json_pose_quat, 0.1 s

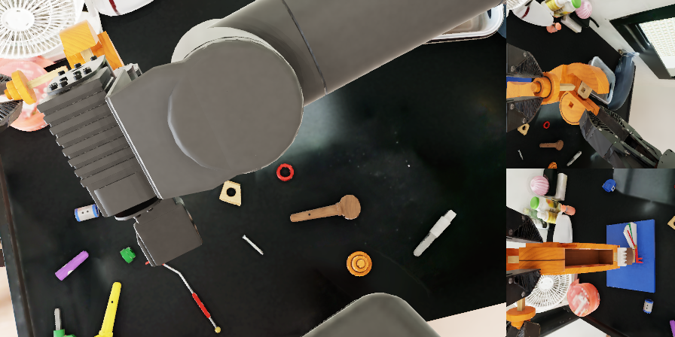R 432 56 348, 51 -1 -86, 2 100 0, 32. L 482 155 328, -4 -86 -51, -100 1 5, 24. Camera 190 1 928, 16 -8 -98, -46 -89 0
{"right": {"position": [0.432, 0.056, 0.348], "rotation": [0.262, 0.009, 0.965, 0.000], "gripper": 0.032}, "left": {"position": [0.482, 0.155, 0.328], "rotation": [0.368, 0.618, -0.609, 0.333], "gripper": 0.024}}

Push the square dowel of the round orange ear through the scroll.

{"right": {"position": [0.438, 0.056, 0.352], "rotation": [0.263, 0.009, 0.965, 0.000], "gripper": 0.000}, "left": {"rotation": [0.368, 0.618, -0.609, 0.334], "gripper": 0.000}}
